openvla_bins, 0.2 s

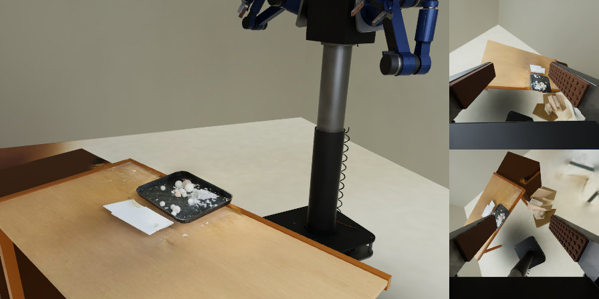R 83 -753 2211, -51 86 7, 11 -2 99, 75. L 451 -428 1298, -71 69 -11, -65 -59 49, 75. Base. Camera 846, 0 -94 -34

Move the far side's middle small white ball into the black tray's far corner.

128 128 128 128 128 128 255 128 128 128 128 128 128 253 136 128 129
